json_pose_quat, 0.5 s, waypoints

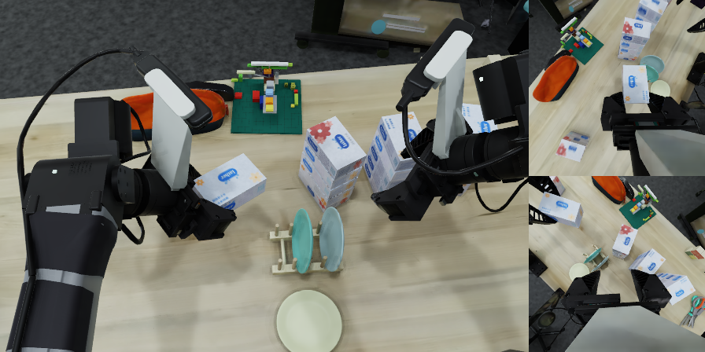R 304 -131 235, 39 44 -81, 74 -68 -1, 84. L 307 132 209, 31 -57 -76, -84 -54 6, 58. Camera 19 90 768, 49 -5 -87, -11 -99 0
{"right": {"position": [0.304, -0.131, 0.235], "rotation": [0.127, -0.872, -0.381, -0.281], "gripper": 0.084}, "left": {"position": [0.307, 0.132, 0.209], "rotation": [0.193, 0.827, -0.442, 0.289], "gripper": 0.058}}

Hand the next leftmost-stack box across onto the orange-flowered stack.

{"right": {"position": [0.297, -0.073, 0.226], "rotation": [0.241, -0.680, -0.650, -0.239]}, "left": {"position": [0.302, 0.035, 0.238], "rotation": [0.255, 0.676, -0.642, 0.256], "gripper": 0.042}}
